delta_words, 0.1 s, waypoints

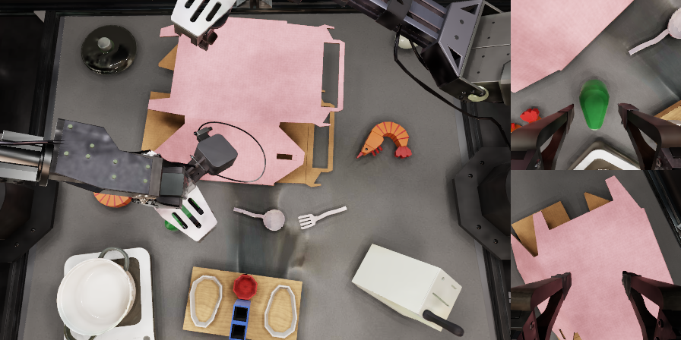R -72 498 346, -21 97 9, 48 3 88, 52. L -128 630 93, 1 100 0, 69 -1 -73, 52. Camera 698, -1 97 24, 100 1 0

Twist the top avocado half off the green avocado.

R right 0 L down 10 away 4 tipright 1
